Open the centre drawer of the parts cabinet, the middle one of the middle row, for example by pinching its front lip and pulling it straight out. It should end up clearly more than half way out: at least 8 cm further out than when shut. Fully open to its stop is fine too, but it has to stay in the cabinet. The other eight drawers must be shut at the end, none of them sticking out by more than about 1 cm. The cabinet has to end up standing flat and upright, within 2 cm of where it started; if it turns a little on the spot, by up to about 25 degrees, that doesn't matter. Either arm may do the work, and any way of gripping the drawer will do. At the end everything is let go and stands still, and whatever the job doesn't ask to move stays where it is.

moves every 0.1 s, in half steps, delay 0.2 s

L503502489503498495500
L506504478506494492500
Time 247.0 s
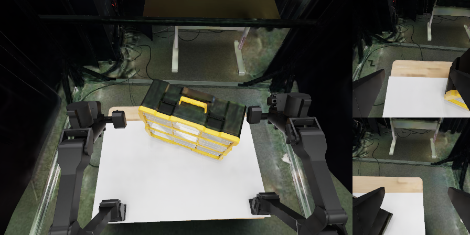C564 R591654339498566575600499504087 L434652331495563578600499507087

L522508459513490480500
L534514443519488470500
L558522439523494461500
L577526438523500456500
L589530445521506449500
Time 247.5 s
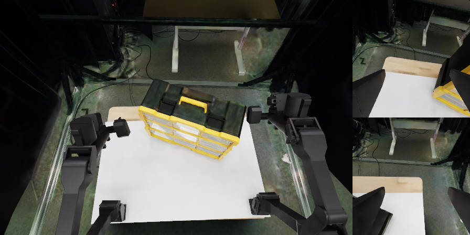C564 R591654339498566575600499504087 L439654321500556583598482512086

L593528452520510445500
L597528461516516444500
L603530466514520443500
L602530472509522440500
L603530474504522439500
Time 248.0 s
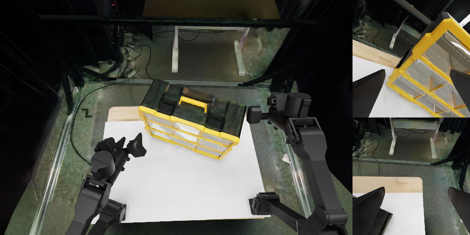C564 R591654339498566575600499504087 L463662309528535589580440498086

L604530480498524438500
L605528484495524437500
L603528489492522438500
L603528491488524439500
L591522498488520447500
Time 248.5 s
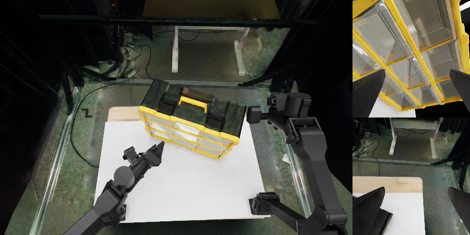C564 R591654339498566575600499504087 L489670304558512581537408487086

L580518503488516454500
L557512505491510467500
L536508505494506479500
L516502504497504490500
L506500500
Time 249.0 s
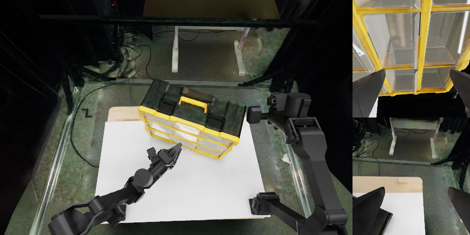C564 R591654339498566575600499504087 L509675304570494571498400494086

hold
hold
hold
hold
hold
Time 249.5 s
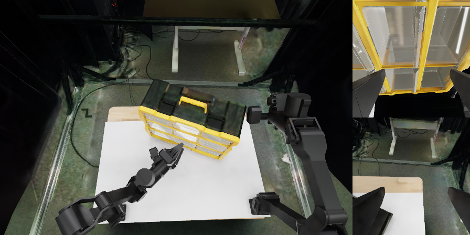C564 R591654339498566575600499504087 L510676304571493570496400495086

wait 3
L499500511500500500460
L501498518500500500460
L501500527500500500460
L500500531500500500475
L503500532
L507500533
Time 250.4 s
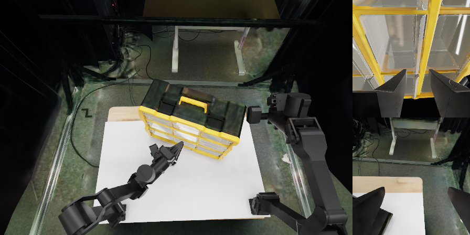C564 R591654339498566575600499504087 L510676308570493571496400494028

L507502527
L508500523
L506500513
L504498507
hold
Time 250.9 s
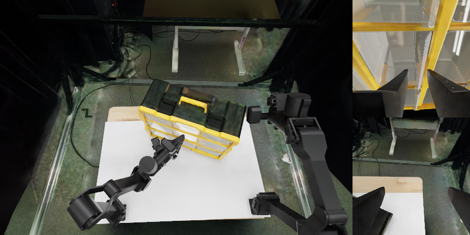C564 R591654339498566575600499504087 L511676315570493571495400495025

hold
hold
hold
hold
L501500502500500500475
L501498502500498500475
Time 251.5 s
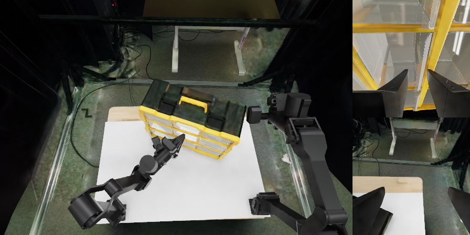C564 R591654339498566575600499504087 L512676316570493571495400495025

L501500502500498500489
L500502500500500500494
L497502495498500501494
L497502488500500500494
L492502477
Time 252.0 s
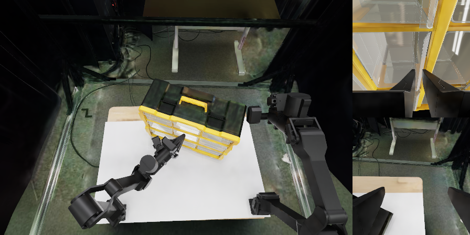C564 R591654339498566575600499504087 L512675316570492571495400494007

L487500468
L485504459
L484504455
L481502453
L483500451
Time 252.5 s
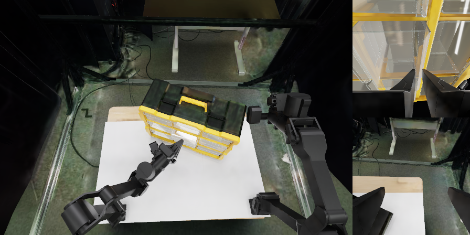C564 R591654339498566575600499504087 L509675309570492571495400494007

L481502451
L481502453
L484502457
L485504460
L488502472
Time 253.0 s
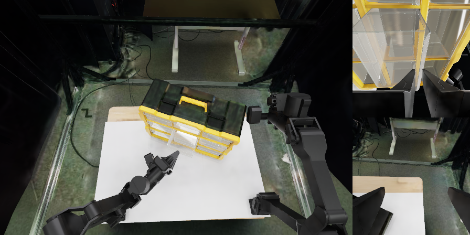C564 R591654339498566575600499504087 L505675297570492571495400494007

L491504482
L496502493
L497502497
hold
hold
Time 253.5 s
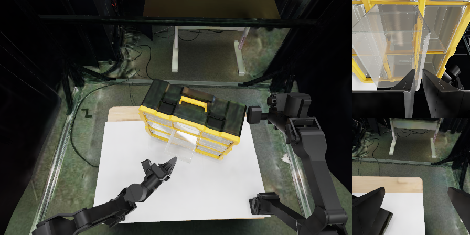C564 R591654339498566575600499504087 L503675291570492571495400494007

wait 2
L500502500499500502540
L500502500499500502540
L494500493499500502540
L486494485496500501535
L477496475491500506516
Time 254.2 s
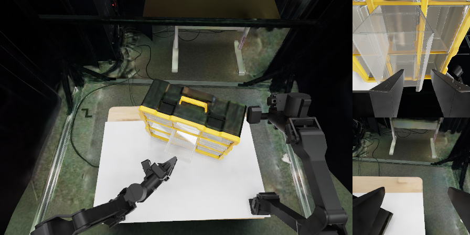C564 R591654339498566575600499504087 L503676291570493571496400495044

L469494469490500511508
L474490472492500508500
L482484478493500506500
L489488489
L495496495
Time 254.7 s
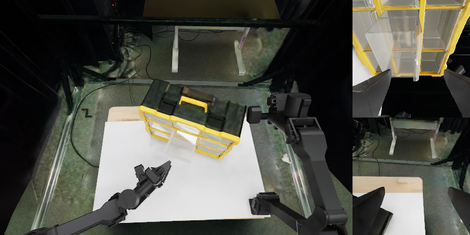C564 R591654339498566575600499504087 L497674285570502571502400501070

hold
hold
hold
hold
hold
hold
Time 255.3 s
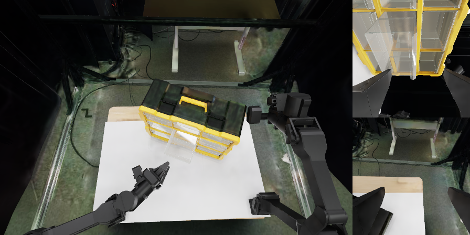C564 R591654339498566575600499504087 L496673284570503572502400502070

hold
hold
hold
hold
hold
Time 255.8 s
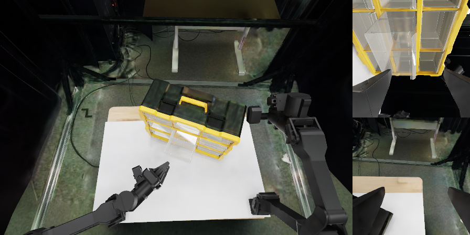C564 R591654339498566575600499504087 L496673284570503572502400502070

hold
hold
hold
hold
hold
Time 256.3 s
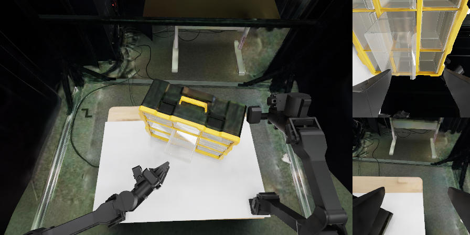C564 R591654339498566575600499504087 L496673284570503572502400502070

done
